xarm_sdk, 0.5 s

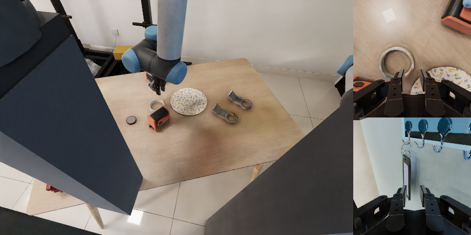R 402 -888 207, -56 -78 -27, -81 58 -1, 24. L 475 209 100, 0 0 -100, 92 -38 0, 28. Camera -120 -1 716, 58 13 -80, 21 -98 0
right.set_servo_cartesian([402.3, -888.5, 207.3, -178.3, -74.4, -127.2])
right.set_gripper_position(241)
left.set_servo_cartesian([475.2, 209.1, 100.1, 180.0, -0.1, 67.6])
left.set_gripper_position(275)

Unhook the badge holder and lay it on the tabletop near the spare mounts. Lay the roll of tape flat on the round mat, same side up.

right.set_servo_cartesian([397.9, -897.3, 203.7, -181.4, -75.6, -124.4])
left.set_servo_cartesian([475.0, 210.2, 95.2, 179.9, 0.0, 67.7])
